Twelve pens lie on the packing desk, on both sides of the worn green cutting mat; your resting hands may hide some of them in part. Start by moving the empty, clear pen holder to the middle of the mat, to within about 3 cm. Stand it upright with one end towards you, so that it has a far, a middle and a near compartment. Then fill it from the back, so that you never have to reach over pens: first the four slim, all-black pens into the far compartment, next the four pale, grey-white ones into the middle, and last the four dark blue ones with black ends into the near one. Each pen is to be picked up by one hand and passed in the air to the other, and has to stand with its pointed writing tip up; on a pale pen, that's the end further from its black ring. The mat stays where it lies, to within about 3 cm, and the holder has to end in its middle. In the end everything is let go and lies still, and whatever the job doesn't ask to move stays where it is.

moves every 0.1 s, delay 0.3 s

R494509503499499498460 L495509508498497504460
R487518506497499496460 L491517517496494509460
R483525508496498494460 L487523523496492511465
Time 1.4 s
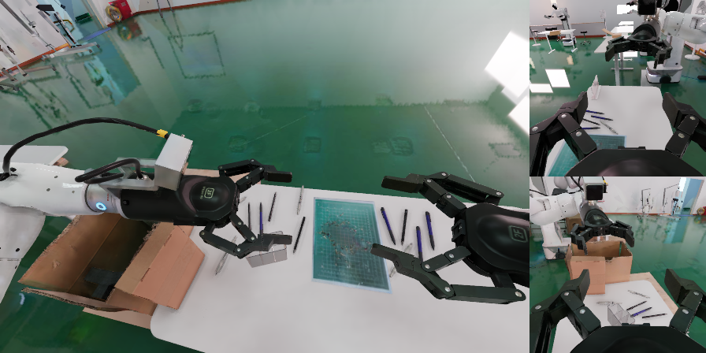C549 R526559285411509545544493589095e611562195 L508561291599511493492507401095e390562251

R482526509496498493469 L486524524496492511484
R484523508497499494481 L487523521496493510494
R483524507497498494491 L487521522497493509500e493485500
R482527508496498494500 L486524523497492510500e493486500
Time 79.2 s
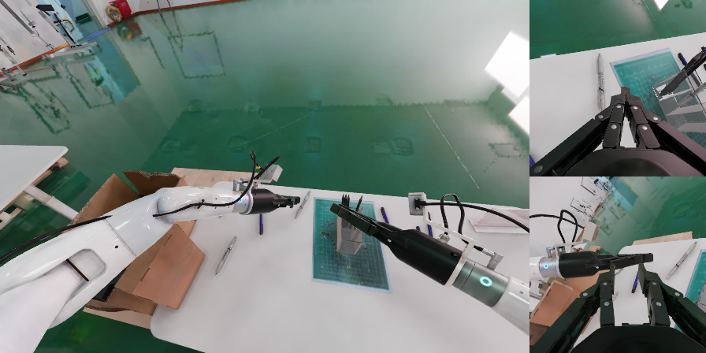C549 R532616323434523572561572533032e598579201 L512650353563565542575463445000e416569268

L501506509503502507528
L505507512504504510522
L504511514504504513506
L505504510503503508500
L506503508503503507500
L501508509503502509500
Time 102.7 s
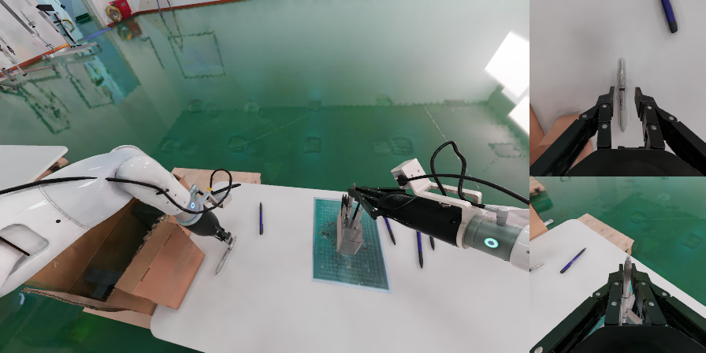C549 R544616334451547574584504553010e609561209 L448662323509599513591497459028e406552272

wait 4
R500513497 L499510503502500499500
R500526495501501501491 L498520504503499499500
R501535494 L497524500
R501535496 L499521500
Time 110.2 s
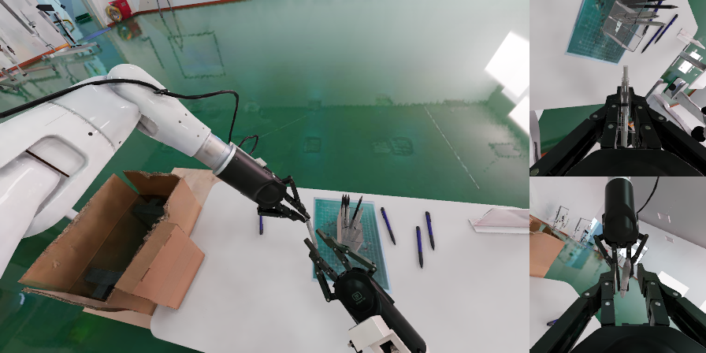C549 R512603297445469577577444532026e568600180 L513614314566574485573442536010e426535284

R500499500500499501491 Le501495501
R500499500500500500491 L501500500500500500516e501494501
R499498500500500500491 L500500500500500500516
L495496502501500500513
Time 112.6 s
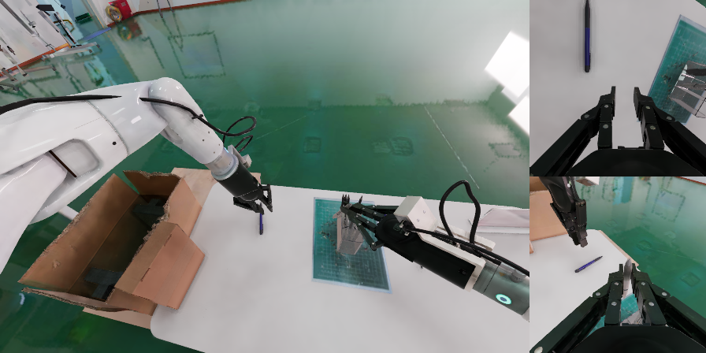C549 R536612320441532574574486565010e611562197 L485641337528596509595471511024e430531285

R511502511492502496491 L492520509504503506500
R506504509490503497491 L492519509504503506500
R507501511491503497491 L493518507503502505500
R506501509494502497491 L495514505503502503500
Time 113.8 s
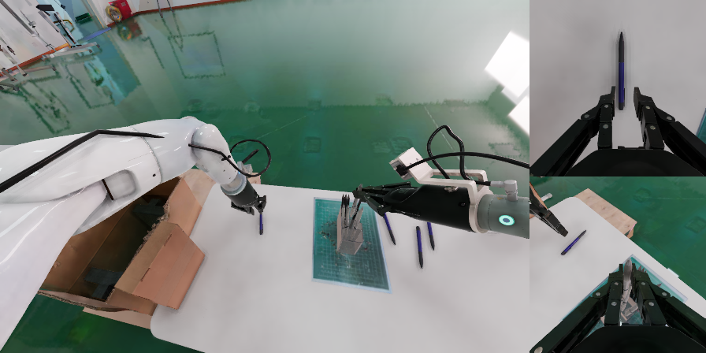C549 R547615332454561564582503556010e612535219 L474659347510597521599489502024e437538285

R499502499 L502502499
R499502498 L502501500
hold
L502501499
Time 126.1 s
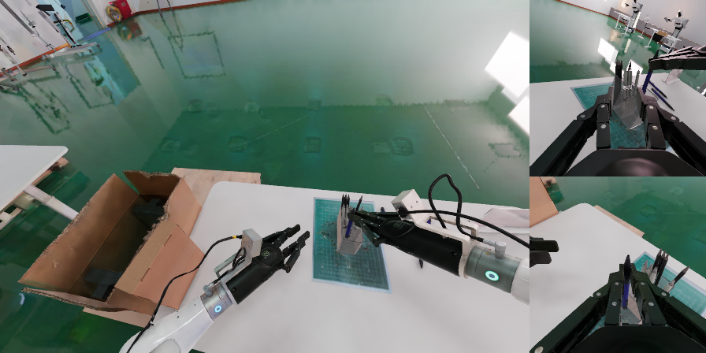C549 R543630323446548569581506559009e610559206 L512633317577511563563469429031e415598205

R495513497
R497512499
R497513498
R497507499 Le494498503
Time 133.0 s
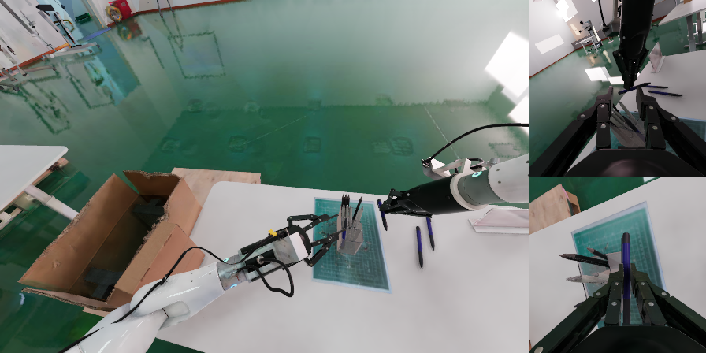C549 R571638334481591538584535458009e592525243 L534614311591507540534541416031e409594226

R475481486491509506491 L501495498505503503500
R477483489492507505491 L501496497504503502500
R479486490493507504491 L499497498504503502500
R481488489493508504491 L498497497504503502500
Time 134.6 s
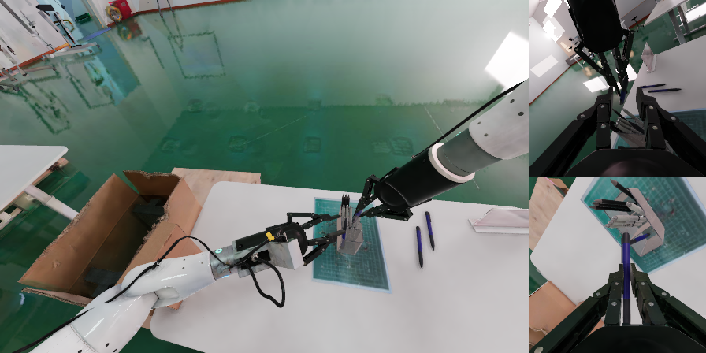C549 R548621322472595517557531424010e580513250 L533610308595507531521558421031e407590232

R500501498
R499501498
R500501499
hold
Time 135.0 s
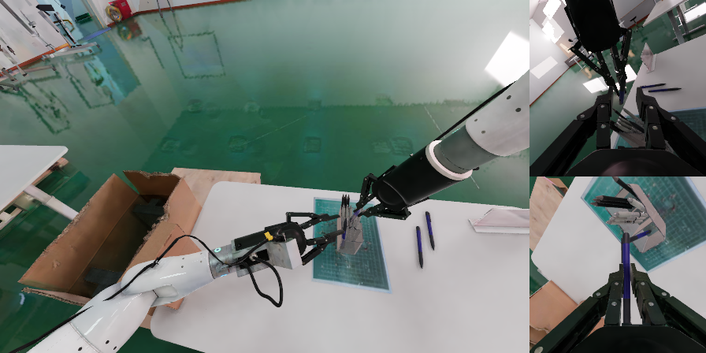C549 R547620322472595517556530423010e579514250 L533610308595507530521558421031e407590233

R499501498
R499501498
hold
hold
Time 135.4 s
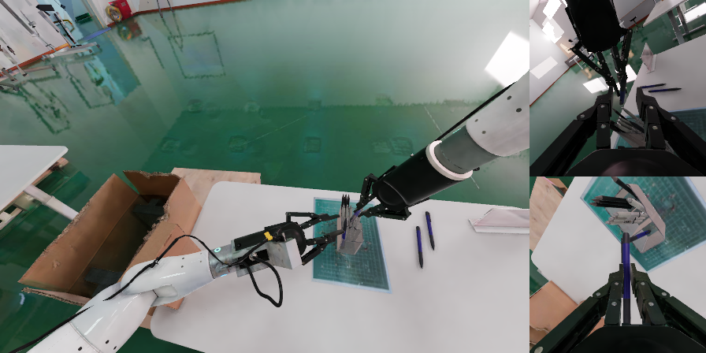C549 R547620322472595517556530423010e579514250 L533610308595507530521558421031e407590233

hold
L509502503
L518503506
L521503506
L520502506
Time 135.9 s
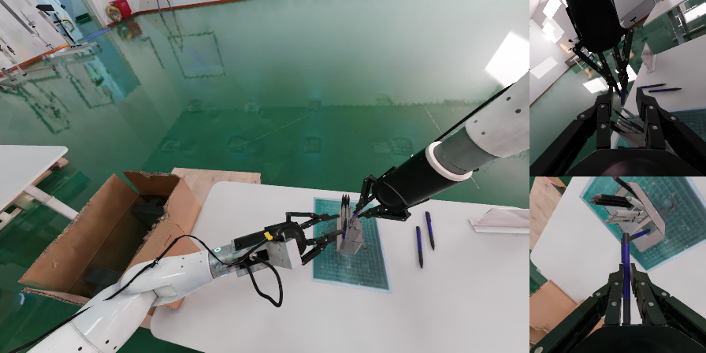C549 R547620321472595516556530423010e580514250 L533610308595507530521558421031e407590233

L513502504500500500488
L508501502500500500488
L504502501500500500472
L502501500500500500478
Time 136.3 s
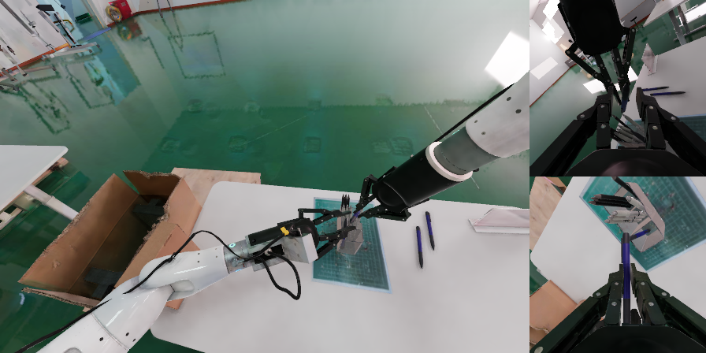C549 R547620321472595516556530423010e580514250 L541611311595507530521558421030e412592236

L501501500499500500489
L500501500500500500491
R500500499500500501520 L500500500500500500491
R500500499500500501520 L500500500500500500491
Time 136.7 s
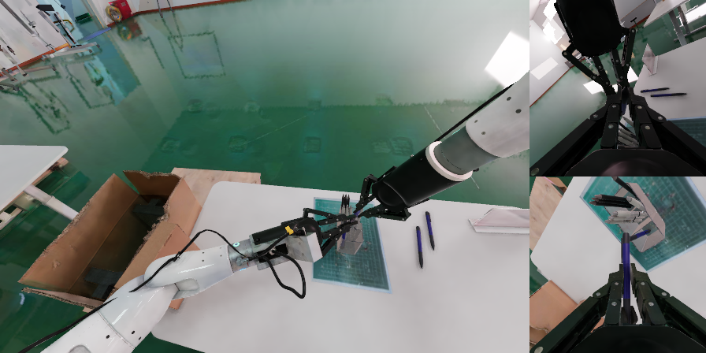C549 R547620321472595517556530423010e580514250 L542611311595507530521558421009e414592237

R505495501501500499516
R510490504502499498500
R520494506503498496500e504500498 L502502503495501502491
R525502503503496495500 L504503507490501505491
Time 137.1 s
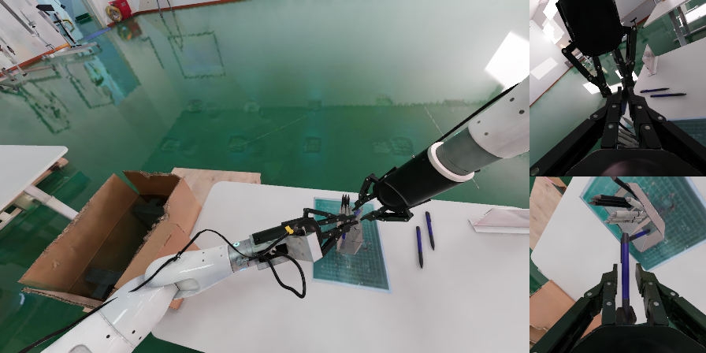C549 R547620321472594517556530423026e580514250 L542611311595507530521558421009e414592237

R528511500503494494500 L504503512488501507491
R531516500503494493500 L504506514486501507491
R521511501502497495500 L502504510492500505491
R520513501501497495500 L502503509494500505491
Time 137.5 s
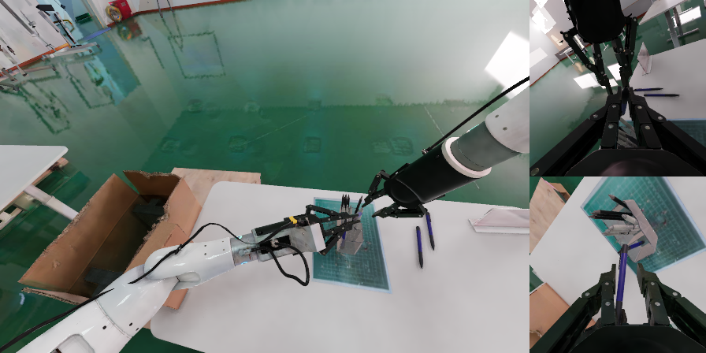C549 R555619322476595519562530427028e582514249 L544612313595513528518549415009e412588243

R524517501502494493500 L505507508489500506491
R526518499502495493500 L504503512491499505491
R525518500502495494500 L503504511492498505491
R528521500503494493500 L504506509490498506491
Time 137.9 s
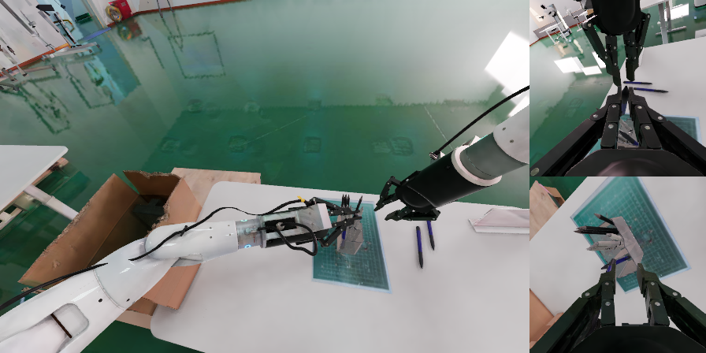C549 R564625322483596521569527433028e585516247 L546614316594525524514535407009e410580254

R529522499502494493500 L505503510491498506491
R528521499502494493500 L505501510491498507491
R528522500502494493500 L506502509491497507491
R528523499502494492500 L508500509492497507491
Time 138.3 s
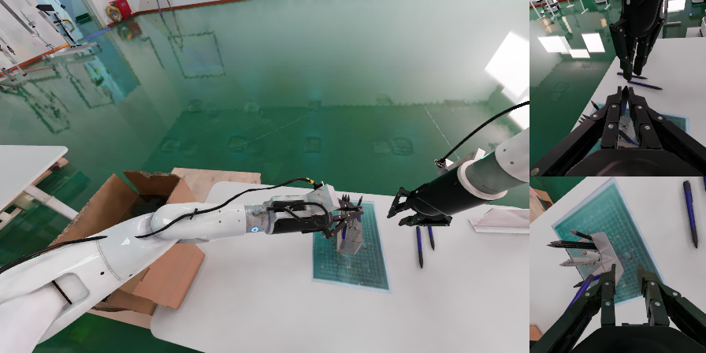C549 R575633322490597522577522440028e588519246 L549616320591535521515520403009e412570265

R528523499503495492500e510515493 L508500505492497507491
R528524499503493493500e511517492 L508499505492496508491
R527522499502494494500 L507499504493496508491
R525520499502495494500 L508497502494496508491
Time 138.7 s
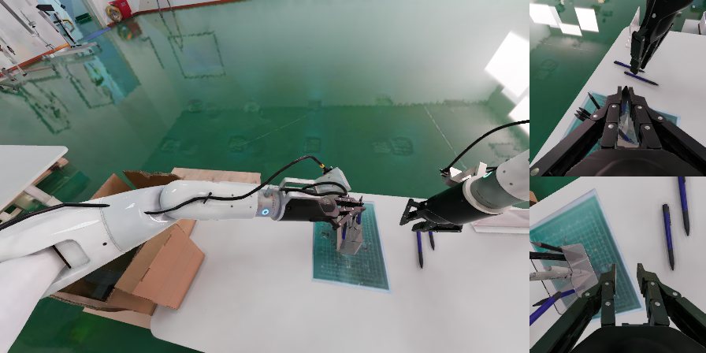C549 R586642321499597525584515448028e591524244 L551617323586547519519506402009e417556275

R522518500502495494500 L507498501494495507491
R519516499502496495500 L508497500497496506491e519475509
R513512500502497496500 L505499500498497505491
R511510499501497497500 L504500498498498505491
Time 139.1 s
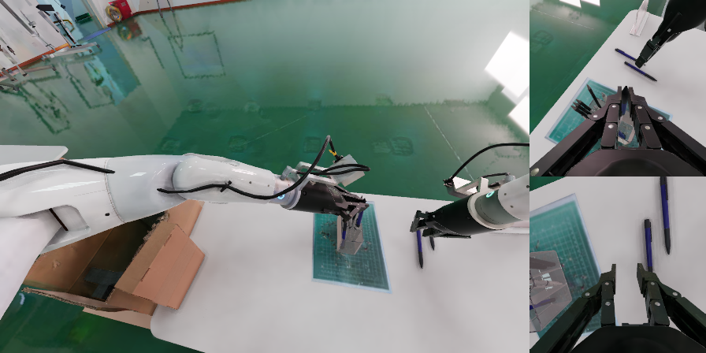C549 R596651321505596528589508456028e594529242 L553618325579559519527495404009e424542282

R509508500501498498500 L502500498497497505491
R509506500501499498500 L503499499498498504491
R507505500 L502500498498498503491
R505505499501498498500 L501501499498497503491
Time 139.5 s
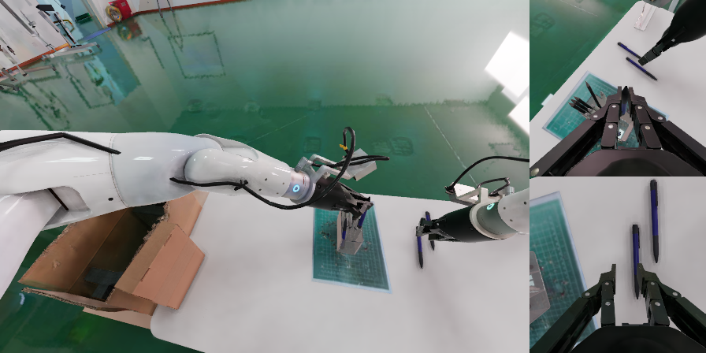C549 R601656320509595530592504460028e595532241 L555617325573565521533492406009e431533285

R506505500 L501501499499498503491
R506505500501498499500 L502500498499499503491
R506504501 L501501498498498503491
R502502501
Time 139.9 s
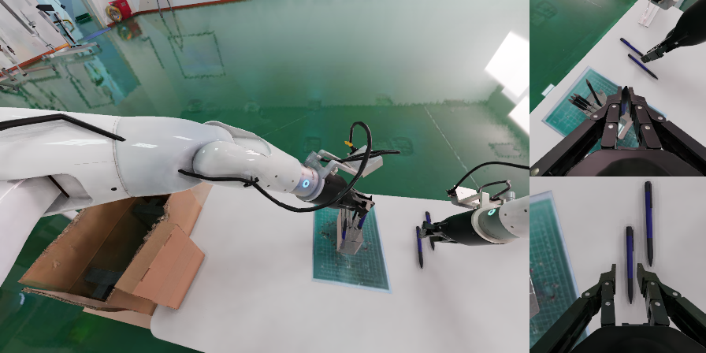C549 R604659320510594531593502462028e596534240 L556617325569569521538491408009e435528286

hold
hold
hold
hold
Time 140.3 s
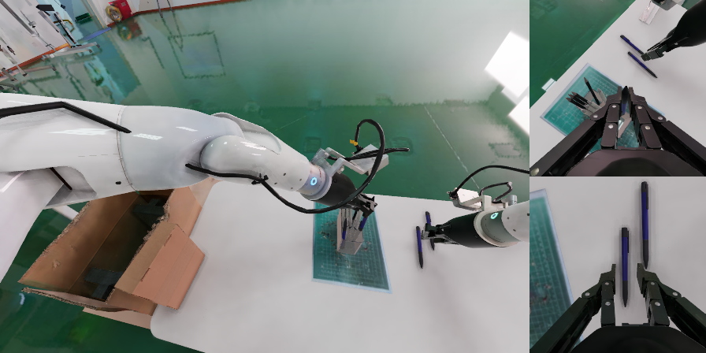C549 R606660319511594532593502464028e597535239 L557617324567571521540490409009e439526286

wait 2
R502509502503499500500 L500513499
R503518503506499501500 L499527497501500499491
R503523499504499501500 L498537494
R501520500 L498537492
R498515502502500501500 L499531495
R496513502 L501532493e500531496
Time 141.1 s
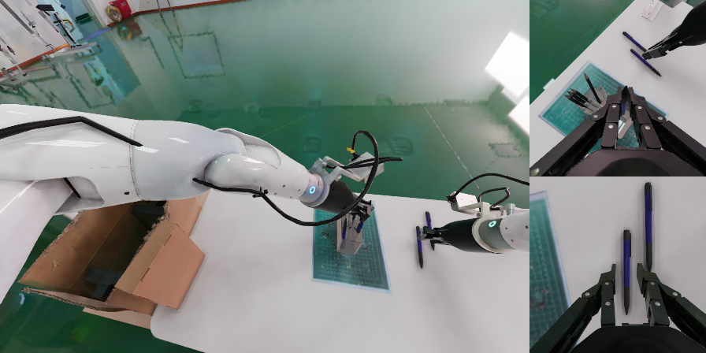C549 R606665320509593537593504465028e599538237 L556624324567571522540491409009e439530286

R499512500 L502535494e501535495
R499507501 L500525494
R498504501500500500488 L501515495
R498503501500500500488 L503513497
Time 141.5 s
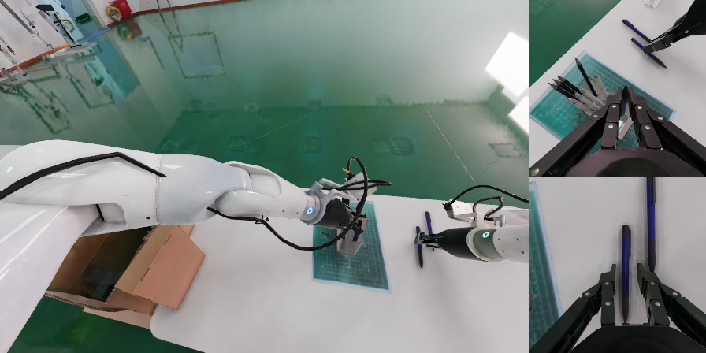C549 R606671320509592539594506465028e598544236 L556637322567571522540491409009e439539285

R499502501500500500476 L501513496
R500501501500500500482 L501508497
R499500501500500500491 L502503499500500500523
R498501500500500500491 L501502498499500500523e498508498
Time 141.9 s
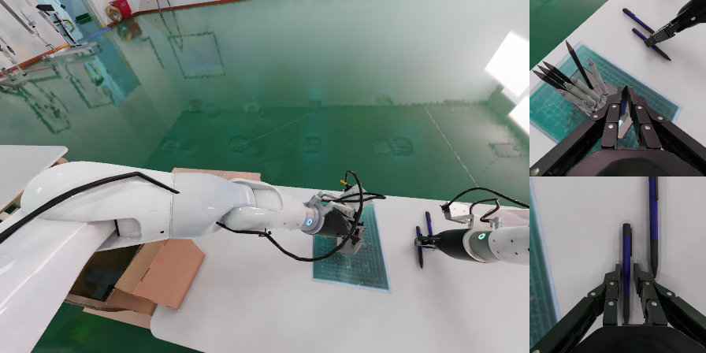C549 R606673320509592538593506465014e597546236 L556645321567571522540491409009e440546284

R499497499500499500491 L497496497499501500518e492505498
R500492500 L492492497498501499505
R502483500499500501491 L487484497501504499500
R501476499 L484477496502506498500
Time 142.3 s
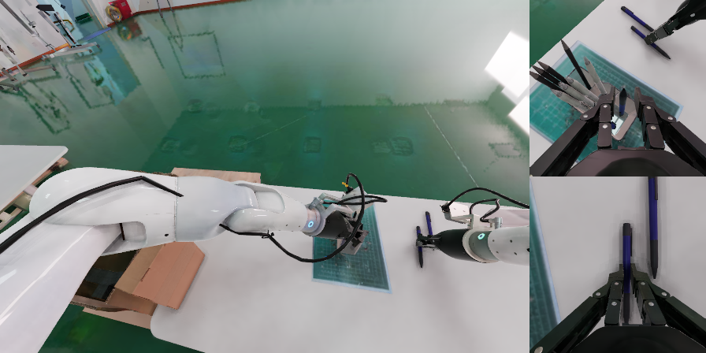C549 R606673321509592539593506465010e597545236 L556645321567571522539491408028e439548283

R493472500498502503491 L483475497505510498500
R487473498497503505491 L481476499507512498500
R477471498497505508491 L483477498508512497500
R472470498496506509491 L483480496508512496500
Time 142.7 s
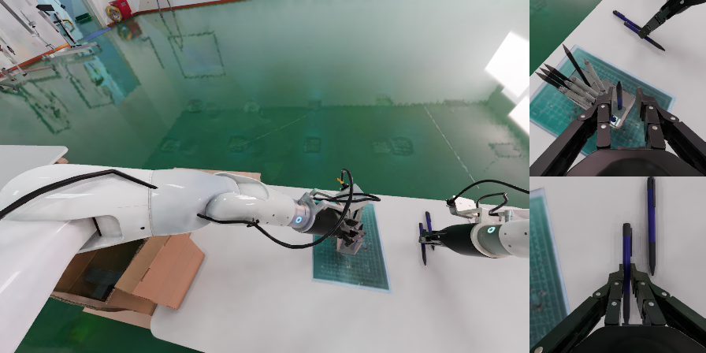C549 R605666320507592538593507464010e599540236 L552639318570569518530494405031e432546283

R471473497496505509491 L484484494508511496500
R470475498496505509491 L485486497508509496500
R474480497497504508491 L488489496507508497500
R473480498497504508491 L489490496506507497500
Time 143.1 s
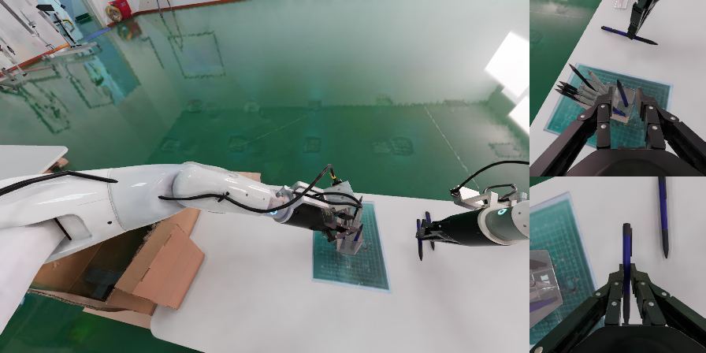C549 R597654319500595533589515457010e600533237 L546629317576564513510508401031e421547280

R471480496496505509491 L489489496507507496500
R469479498496505509491 L488490496507507496500
R469479497496505509491 L488491495507506496500
R469479497496505509491 L488490495508506495500
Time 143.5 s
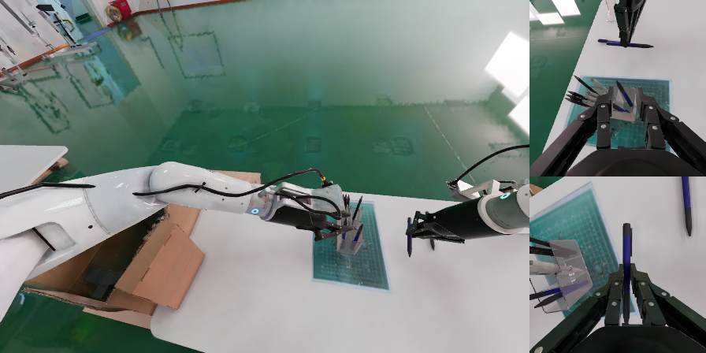C549 R586646318490595528583523450010e598528238 L542623315580559510497520402031e414551276

R469479497497505510491 L488490494508506495500
R480487498498503506491 L492495496504503497500
R481488498497503506491 L492495496505503497500
R473483497496504508491 L491491494508505495500
